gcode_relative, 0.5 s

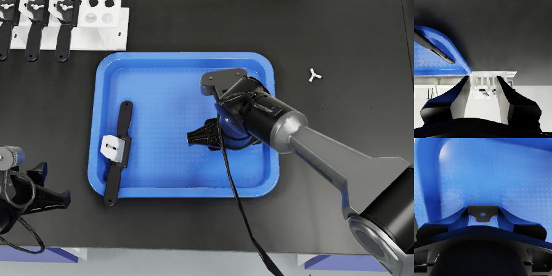R 308 -42 18, 14 2 -99, -17 99 0, 42. L 217 280 118, 72 -8 -69, 10 100 -1, 38. Camera -3 0 846, 35 0 -94, 1 -100 0

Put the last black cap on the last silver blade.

T1 G91 G1 X-4.9 Y36.2 Z23.3 A5.5 B-4.7 C13.2 S37.8
T2 G91 G1 X0.0 Y0.0 Z0.0 A0.0 B0.0 C0.0 S38.6
